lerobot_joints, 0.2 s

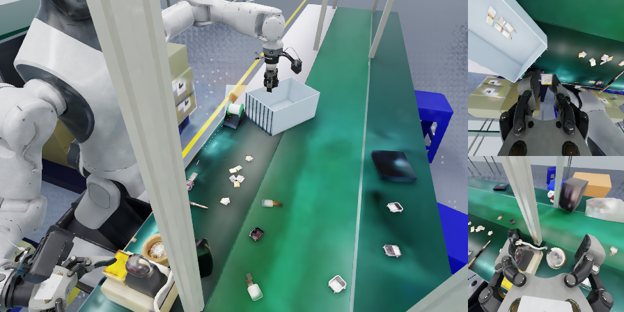R joints -95 -71 148 -119 -14 -47 73, 357 -440 290, 89 37 -27, 38 -92 -2, 121. L joints -34 -14 28 -87 -10 19 -83, 400 484 252, 4 0 -100, 18 -98 0, 20. Camera 639 -533 803, -27 69 -67, 93 37 0
{"right_j1.pos": -95.4, "right_j2.pos": -70.5, "right_j3.pos": 147.7, "right_j4.pos": -118.7, "right_j5.pos": -14.3, "right_j6.pos": -46.7, "right_j7.pos": 72.8, "right_grip.pos": 100, "left_j1.pos": -34.2, "left_j2.pos": -13.9, "left_j3.pos": 28.5, "left_j4.pos": -87.0, "left_j5.pos": -9.6, "left_j6.pos": 18.7, "left_j7.pos": -83.4, "left_grip.pos": 16}

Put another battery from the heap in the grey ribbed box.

{"right_j1.pos": -95.4, "right_j2.pos": -70.5, "right_j3.pos": 147.7, "right_j4.pos": -118.7, "right_j5.pos": -14.3, "right_j6.pos": -46.7, "right_j7.pos": 72.8, "right_grip.pos": 100, "left_j1.pos": -31.7, "left_j2.pos": -14.4, "left_j3.pos": 29.5, "left_j4.pos": -80.5, "left_j5.pos": -10.7, "left_j6.pos": 18.0, "left_j7.pos": -80.8, "left_grip.pos": 0}
